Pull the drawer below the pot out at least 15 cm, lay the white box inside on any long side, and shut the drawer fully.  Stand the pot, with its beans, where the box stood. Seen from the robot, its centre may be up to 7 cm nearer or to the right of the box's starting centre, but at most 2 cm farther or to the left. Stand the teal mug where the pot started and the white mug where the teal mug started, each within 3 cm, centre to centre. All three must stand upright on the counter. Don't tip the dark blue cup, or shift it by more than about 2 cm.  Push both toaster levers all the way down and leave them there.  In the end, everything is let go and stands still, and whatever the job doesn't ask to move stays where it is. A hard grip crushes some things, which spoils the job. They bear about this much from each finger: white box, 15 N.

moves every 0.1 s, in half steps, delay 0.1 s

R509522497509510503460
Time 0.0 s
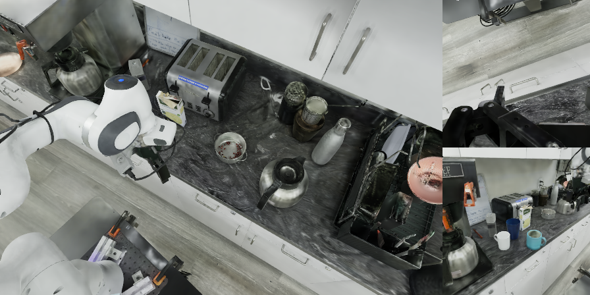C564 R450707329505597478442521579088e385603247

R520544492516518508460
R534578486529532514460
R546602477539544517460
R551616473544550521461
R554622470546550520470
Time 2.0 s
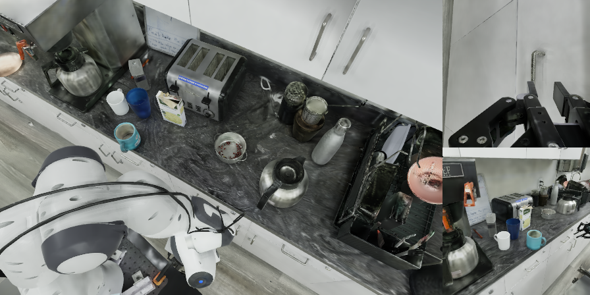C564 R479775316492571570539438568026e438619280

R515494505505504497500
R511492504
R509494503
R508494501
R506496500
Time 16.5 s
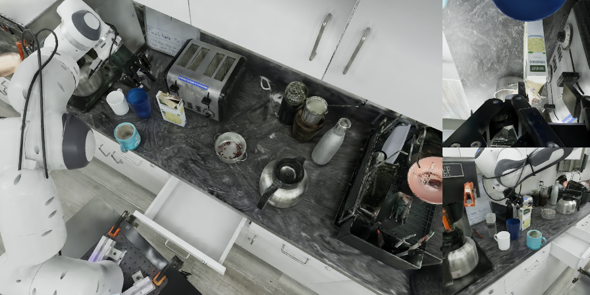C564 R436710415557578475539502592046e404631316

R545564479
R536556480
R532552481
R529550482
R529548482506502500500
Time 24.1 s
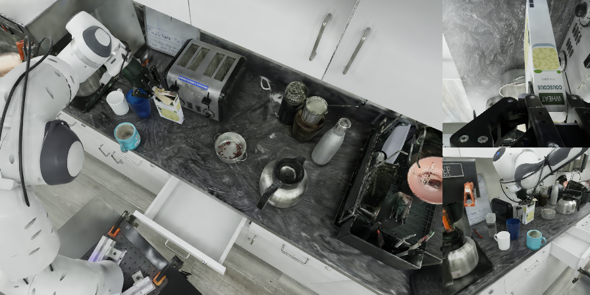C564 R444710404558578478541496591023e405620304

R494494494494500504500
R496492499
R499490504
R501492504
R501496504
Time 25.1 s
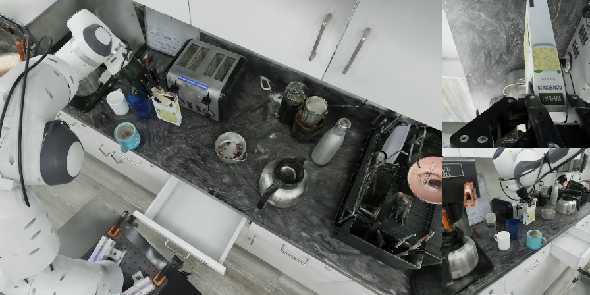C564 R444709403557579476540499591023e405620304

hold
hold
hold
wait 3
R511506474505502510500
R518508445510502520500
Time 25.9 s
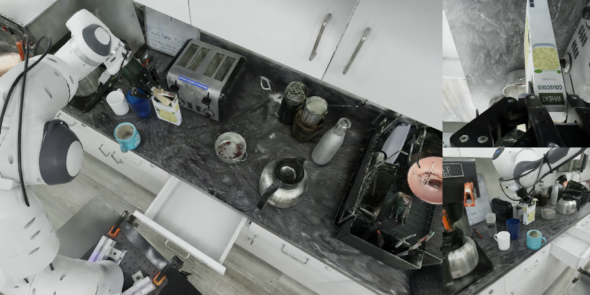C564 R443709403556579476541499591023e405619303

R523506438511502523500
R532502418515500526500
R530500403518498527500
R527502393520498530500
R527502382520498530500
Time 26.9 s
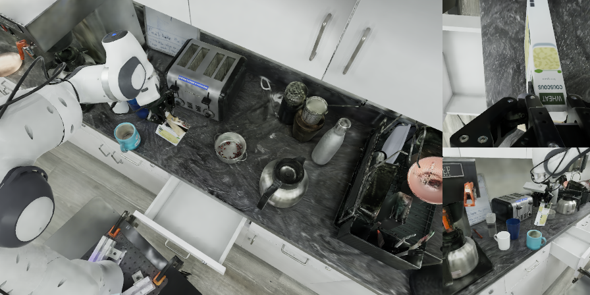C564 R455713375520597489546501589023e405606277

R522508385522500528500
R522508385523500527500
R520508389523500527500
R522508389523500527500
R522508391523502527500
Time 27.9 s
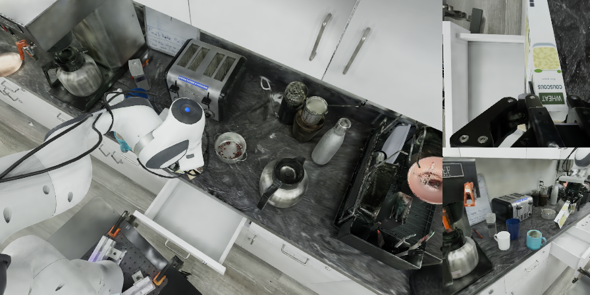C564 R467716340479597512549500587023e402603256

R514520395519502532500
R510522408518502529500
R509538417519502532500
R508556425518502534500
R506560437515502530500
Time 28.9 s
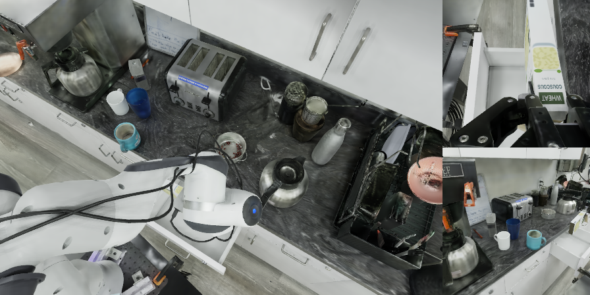C564 R470732317444575535551498586023e418607264

R508604471513498530500
R508584477509498524500
R507586479504498518500
R505588485504500514500
R502592488504500512500
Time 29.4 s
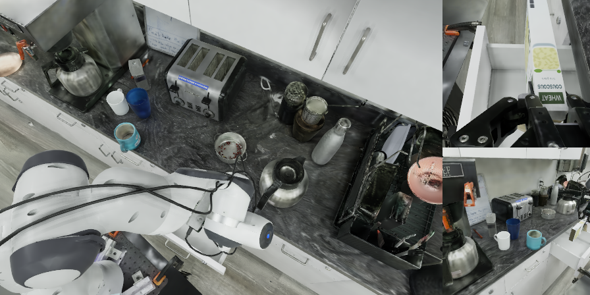C564 R472749313435565539551499586023e434616277

R497576491503500511500
R497582491501500509500
R496586492502500507500e563554515
R497594495e563558513
R498582493
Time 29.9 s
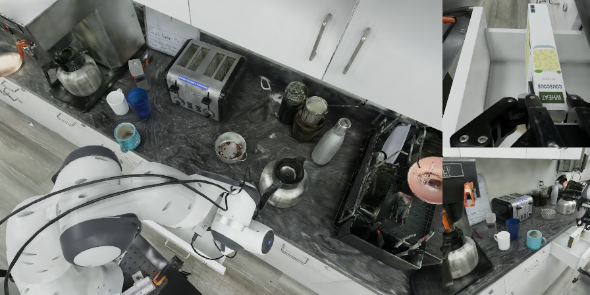C564 R472763313432562540550499587023e444625284

R501582492
R500578494
R500574494
R498560493
R498552493
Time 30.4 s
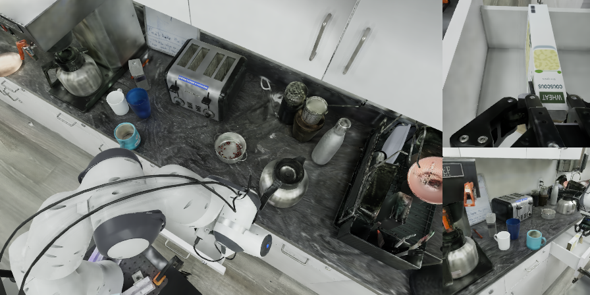C564 R472776313432561540549499587023e451633287

R498544493
R500538494
R498530493
R498526493
R496526492
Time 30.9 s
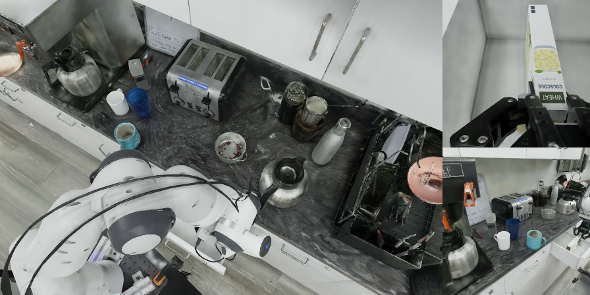C564 R472782313431561539549499587023e454638289

R496526494
R496528494
R496526494
R496522492
R496516492
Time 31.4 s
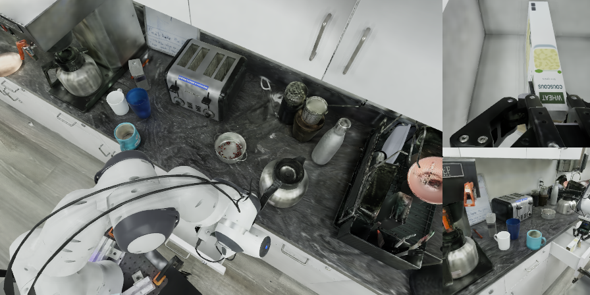C564 R472785313431561539549499587023e456640289

R494512492
R494510492
R494508492
R494508492
R492506491
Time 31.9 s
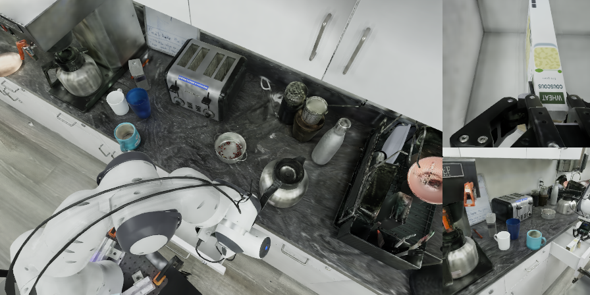C564 R472786313432561541550498586023e457641289

R492504491
R492502493
R493500496
R494498498
R496496499
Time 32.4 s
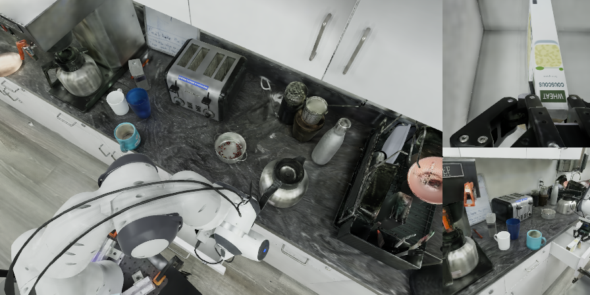C564 R472787312432561541551499586023e457641288

R496496499
R498496499
R498496499
R498496499
R500496500
R500496500
R500496500
R500496500
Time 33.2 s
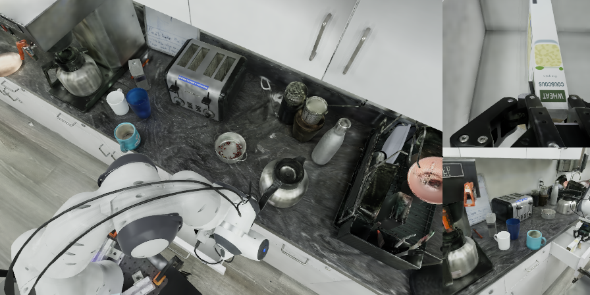C564 R471786312432561540550499586023e457641288

R500496500
hold
hold
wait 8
R500500500500500500523
R499500502500500500523
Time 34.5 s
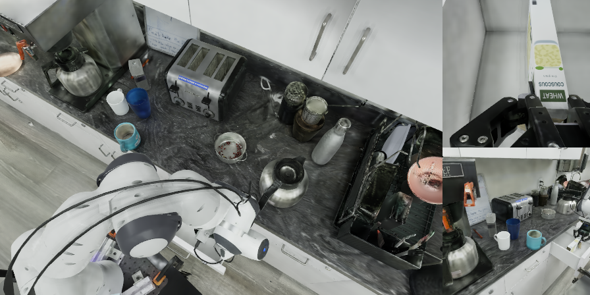C564 R471786312432562540551500586026e457640288

R499500502500500500520
R499500502500502500511
hold
hold
hold
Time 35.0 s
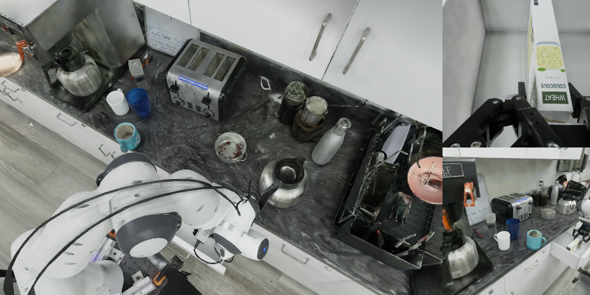C564 R471786312432562540551500586046e456639287

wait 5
R502466501
R502430501
R502384501
R496348499
R488350466499498491460
R479368436496498482460
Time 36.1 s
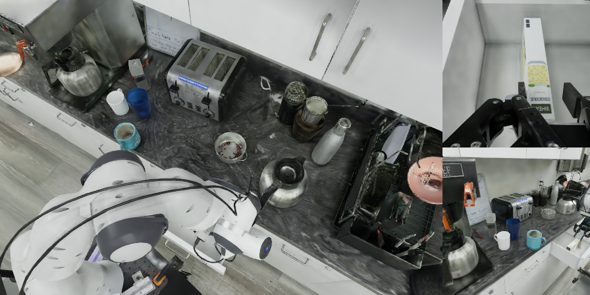C564 R474770312434563541552499585043e449629283

R469414410494500475460
R467454398494500468467
R465480396494500466477
R469492422496496473486
R475494424497494472500
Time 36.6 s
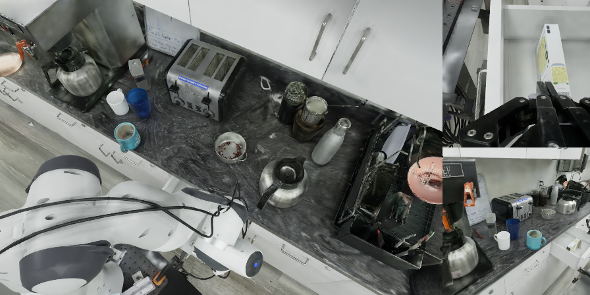C564 R470760295447575540555494583000e434614272

R481496420498494470500
R484496408497494465500
R486492428499494472500
R488502429501494471500
R491514427502494469500
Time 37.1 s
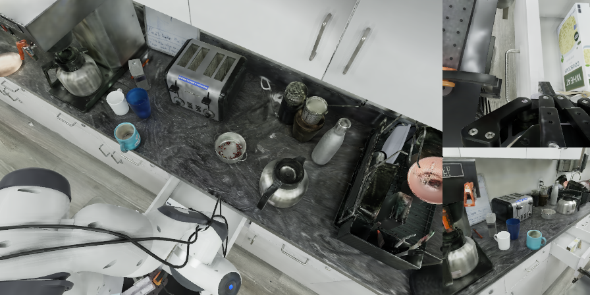C564 R467762282461584538554488583000e426609264

R495518433501494471500
R499542453507496479500
R508562477514496484500
R515558488512494489500
R523556499510492491500
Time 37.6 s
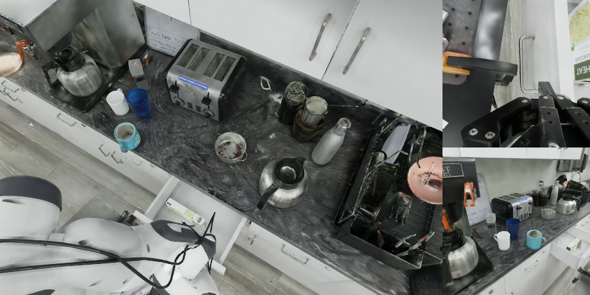C564 R464768275472586542553477582000e425608262

R535550514510492491500
R549536531512492489500
R552526539515492488500
R556518546519494487500
R557514555522496484500
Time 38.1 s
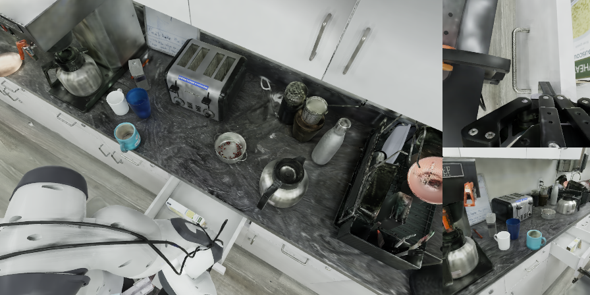C564 R467773279475586546551471581000e432612267

R570512574530496479500
R580514590534496475500
R578514587531496477500
R579518592532496475500
R580522594534496473500
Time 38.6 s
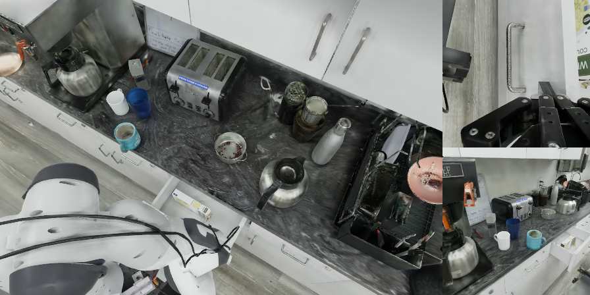C564 R474774291486580558548454575000e437615270

R576524587534496475500
R580528590534498475500
R581530592534498473500
R578532589532498475500e572560511
R579532592532498475500e575566510
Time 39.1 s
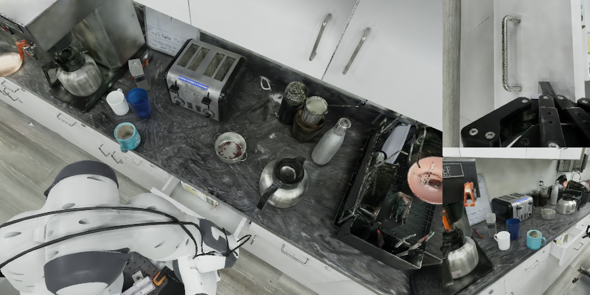C564 R482777305497570571542436565000e444621273

R576532589532498475500
R571528583529498476500
R566524573524498479500
R559522564518498483500
R549516548515498488500
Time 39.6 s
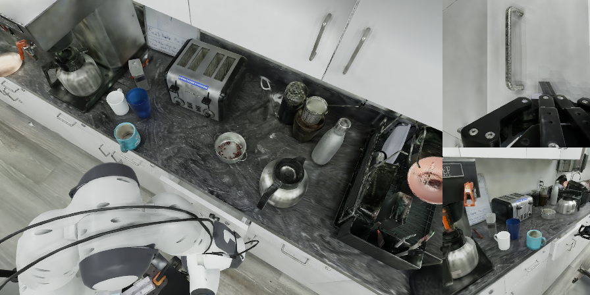C564 R490780316503561579535425556000e451627275

R544512544512498489500
R544508540510498491500
R542506539509498492500
R537506534507498492500
R537506534507498492500
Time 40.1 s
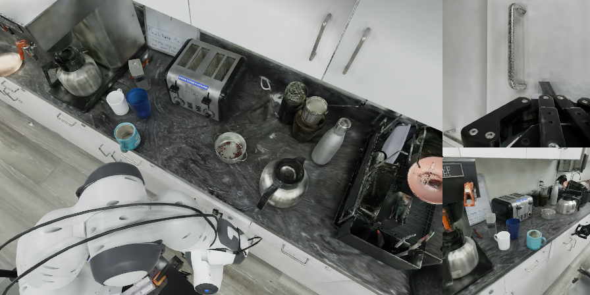C564 R492781320504560580534424555000e453629276

R539506536506498494500
R540506537506498494500
R542506539506500494500
R539506536506500494500
R536506531506500496500
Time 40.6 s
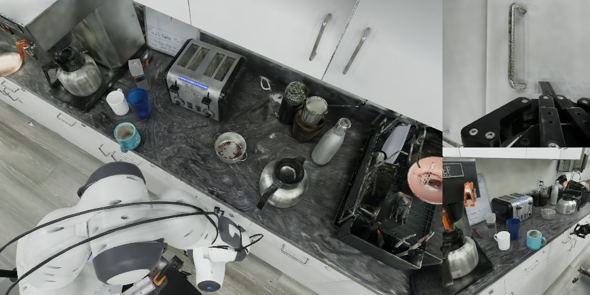C564 R494781322504559581533423554000e453630277

R531506527504500495500
R530506523504500495500
R528506522
R528508522
R525506521
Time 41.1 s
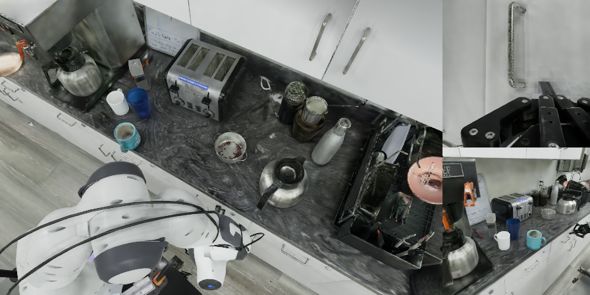C564 R495781324505558581533422554000e454631277

R520506515
R518502515
R516498514
R516498516
R516496516
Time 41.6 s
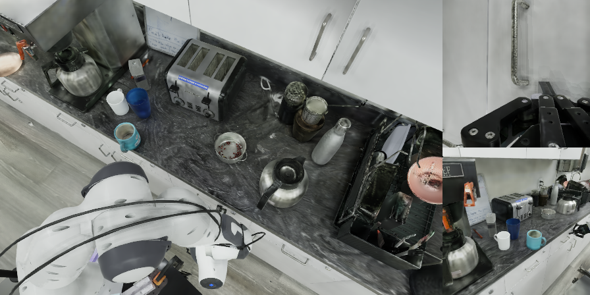C564 R496782324505559581533423554000e454630277

R516496516
R499484489
R485472463
R467440441496504499540
R447408419489508501540
R435370430472516508537
R430340451460522514528
R432320483450526517518
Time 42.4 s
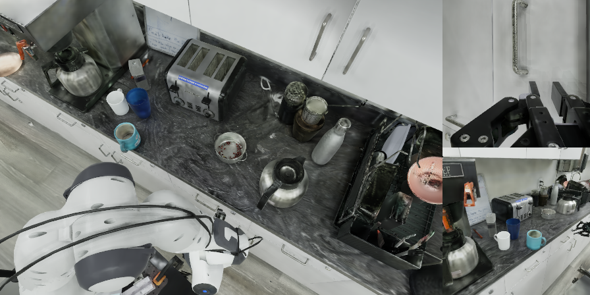C564 R495772315510567574540429559031e443621273

R430312508446528518509
R435328531446532518500
R447348539446534518500e317442428
R465380560445538520500e375468452
R483402583442542523500e424484476
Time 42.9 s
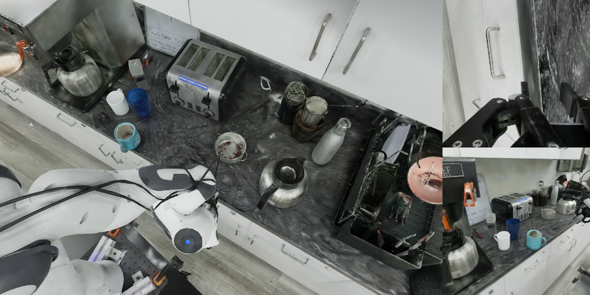C564 R489745322511586550556453569040e414605266

R498424607444544523500e470496502
R502442602450542517500e487500513
R516448630447546518500e521508532
R527454652444548517500e554520554
R533462671442552521500e585532575
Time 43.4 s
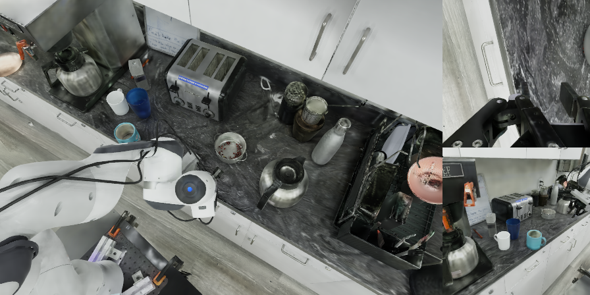C564 R489736336508594533568470567040e410604266

R538474675440552522500e607546595
R550484673440552522500e627562612
R553496644446546518500e624564609
R555506613453540514500e612564601
R547520566465526509500
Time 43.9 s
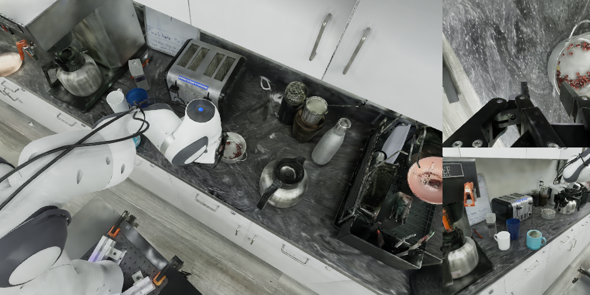C564 R491728363502599510583493555040e418608275

R534530518477514507500
R524528485484506503500
R514520471487502502500
R510512465487500500500
R506510464487500500500
